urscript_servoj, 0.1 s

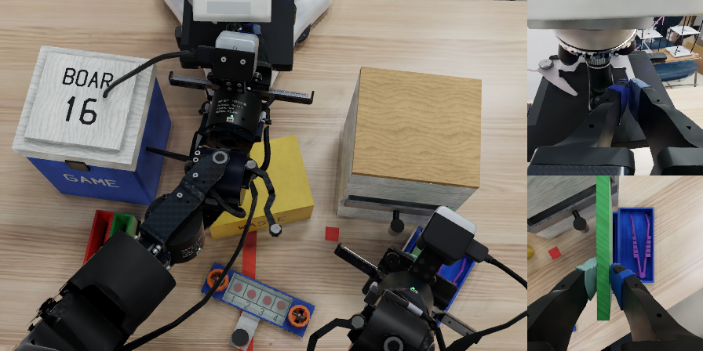R joints -23 -1 -5 129 -12 -35 -63, 212 -192 164, 49 -30 -82, -52 -85 0, 9. L joints -36 0 44 56 -27 30 -7, 480 5 220, 99 -13 -11, -13 -99 1, 0. Camera 58 -25 903, 33 1 -94, 4 -100 0
servoj([-0.4067, -0.0207, -0.0865, 2.2546, -0.2144, -0.6037, -1.1056]) # right
rq_move(232) # right
servoj([-0.6305, -0.0076, 0.7613, 0.9792, -0.4793, 0.5215, -0.1220]) # left
rq_move(255) # left

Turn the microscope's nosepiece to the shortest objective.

servoj([-0.4090, -0.0275, -0.0882, 2.2505, -0.2244, -0.6091, -1.0995]) # right
rq_move(255) # right
servoj([-0.6309, -0.0080, 0.7623, 0.9792, -0.4804, 0.5221, -0.1224]) # left
